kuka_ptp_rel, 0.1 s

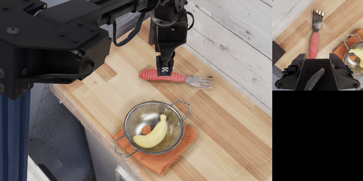R joints 19 22 5 -2 62 60, 340 110 73, 0 -5 -100, -63 -77 4, 46. Camera 36 -176 605, 36 42 -84, 76 -65 0

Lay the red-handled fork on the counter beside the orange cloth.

PTP_REL {A1 -0.15, A2 0.52, A3 -0.61, A4 0.37, A5 0.20, A6 0.25}
GRIP(46.0)
